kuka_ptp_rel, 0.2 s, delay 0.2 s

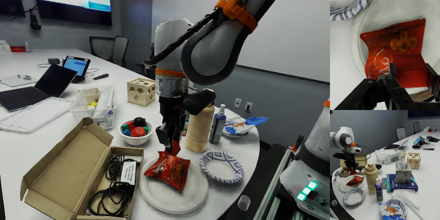R joints 0 2 33 -149 2 145 18, 334 234 126, -13 -2 -99, -23 97 1, 40. Camera 81 547 444, 62 -65 -44, -69 -72 8

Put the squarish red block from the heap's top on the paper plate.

PTP_REL {A1 2.06, A2 -0.28, A3 0.21, A4 -3.16, A5 2.54, A6 2.37, A7 -3.55}
GRIP(0.2)
